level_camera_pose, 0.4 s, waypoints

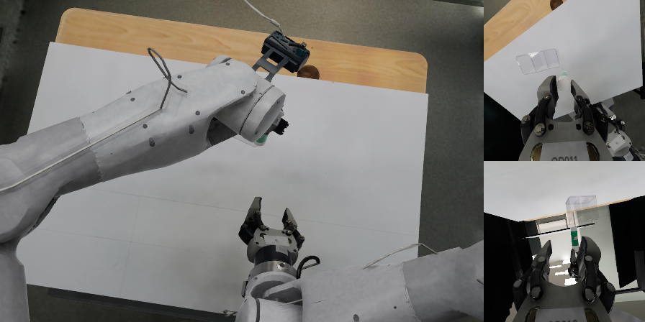R 48 993 200, 0 61 79, -97 -19 15, 49. L 40 947 350, 19 95 25, 82 -1 -57, 25. Camera 1158, 0 96 28, 100 0 0
R512748300500561579403481515049 L510737338519595525582499443025

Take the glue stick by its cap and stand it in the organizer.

R512746297500561579403481515050 L505738349521589541588501452012
